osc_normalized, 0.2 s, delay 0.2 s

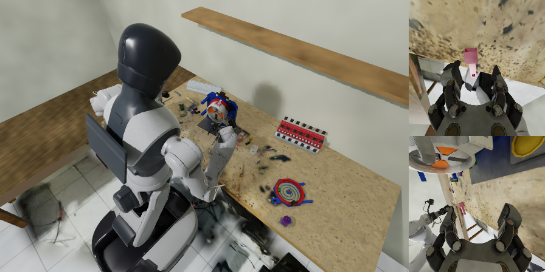R 434 -52 147, 38 68 -63, -10 -64 -76, 100. L 317 350 123, 16 4 -99, 34 -94 2, 65. Camera -269 -590 1164, 47 43 -77, 67 -74 0

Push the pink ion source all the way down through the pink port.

[0.000, 0.000, 0.000, 0.000, 0.000, 0.000, -0.66, -0.006, 0.011, -0.059, -0.020, 0.052, 0.014, -0.10]
